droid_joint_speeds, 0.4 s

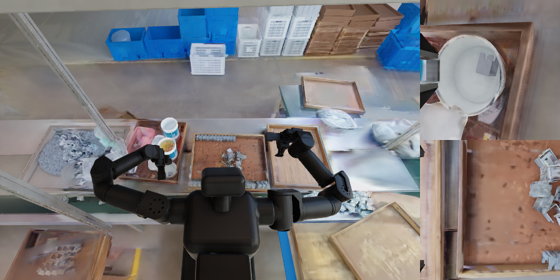R joints -30 -68 28 -111 8 29 81, 451 -349 218, 17 21 -96, 98 -1 17, 107. L joints -97 74 -120 -107 -51 -30 -42, 411 341 101, 31 0 -95, -11 99 -4, 30. Camera -198 20 1274, 56 3 -83, 1 -100 -2

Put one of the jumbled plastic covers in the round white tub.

[0.00, 0.00, 0.00, 0.00, 0.00, 0.00, 0.00, 0.00, 0.12, -0.09, -0.05, 0.08, -0.08, 0.14, 0.11, 0.82]
